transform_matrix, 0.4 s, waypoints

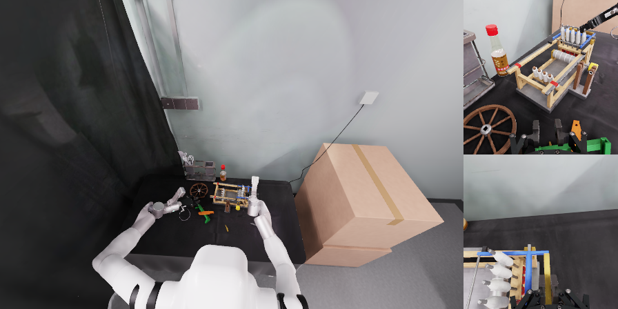R 628 -151 125, 76 -5 -64, -6 -100 0, 8. L 537 215 127, 54 -75 -38, -81 -59 0, 22. Camera -54 -29 1213, 69 3 -73, 7 -100 3
right matrix: 0.642 -0.063 0.764 0.628 -0.040 -0.998 -0.049 -0.151 0.765 0.001 -0.644 0.125; gripper: 0.008
left matrix: 0.225 -0.808 0.545 0.537 -0.303 -0.590 -0.749 0.215 0.926 0.004 -0.378 0.127; gripper: 0.022

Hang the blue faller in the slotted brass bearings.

right matrix: 0.643 -0.064 0.763 0.628 -0.040 -0.998 -0.050 -0.151 0.765 0.002 -0.644 0.122; gripper: 0.000
left matrix: 0.225 -0.808 0.544 0.538 -0.304 -0.589 -0.749 0.215 0.926 0.003 -0.378 0.128
